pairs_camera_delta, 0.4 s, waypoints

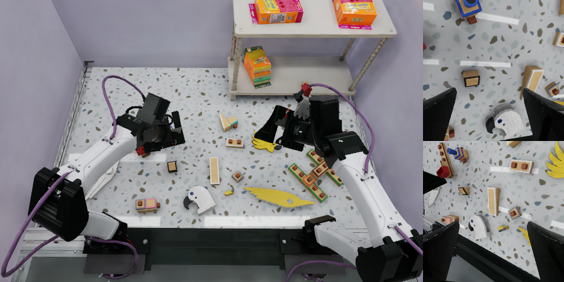R 170 -10 850, -54 -20 81, 79 19 58, 87. L -134 10 949, 19 2 98, 95 -25 -18, 87. Camera 961, 1 -49 -87

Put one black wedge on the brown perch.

L: position x=-8 y=+70 z=+44 rotation rx=-13.7 ry=-12.7 rz=+6.5
